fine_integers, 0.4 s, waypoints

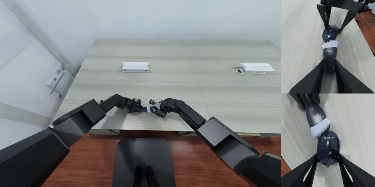R 449 -105 23, 11 23 -97, 91 -42 0, 54. L 468 25 22, -4 -80 -59, -100 4 1, 29. Base. Camera 219 27 679, 51 0 -86, 0 -100 0
44921,-10538,2289,-25174,-16157,-3205,5437,46822,2475,2231,16187,-16826,8072,2898,0,0,0

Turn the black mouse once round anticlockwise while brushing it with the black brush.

47497,-10536,2506,-20720,-21031,-2682,3986,46669,2831,2431,16654,-16369,8454,0,-19,19,-3
